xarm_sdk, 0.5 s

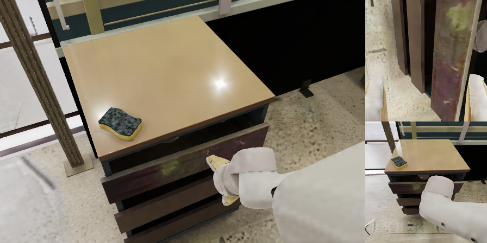R 500 -49 179, 54 1 -84, 84 0 54, 119. Camera 124 230 939, 61 -28 -74, -42 -91 0
arm.set_servo_cartesian([499.6, -48.7, 178.8, 147.3, -0.4, 90.1])
arm.set_gripper_position(615)

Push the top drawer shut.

arm.set_servo_cartesian([497.0, -51.1, 176.0, 147.6, -0.1, 90.1])
arm.set_gripper_position(620)
